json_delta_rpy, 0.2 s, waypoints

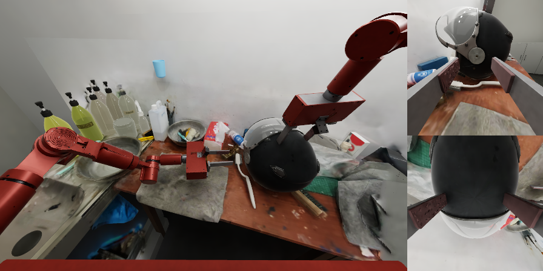R 479 -309 247, 26 2 -97, -15 99 -2, 94. L 505 -101 124, 8 -100 -3, -100 -8 -3, 53. Base. Head 0 38. Camera 108 0 540, 79 0 -61, 0 -100 0

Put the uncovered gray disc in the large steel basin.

{"right": {"position": {"x": -1.0, "y": -0.2, "z": -1.9}, "rotation": {"roll": -0.3, "pitch": 0.5, "yaw": -0.2}}, "left": {"position": {"x": -3.8, "y": -30.2, "z": -5.2}, "rotation": {"roll": -3.0, "pitch": 1.9, "yaw": 1.6}, "grip": 0.57}, "base": {"forward": 0.0, "left": 0.1, "turn_left": 0.0}, "head": {"pan": 0.0, "tilt": -0.1}}
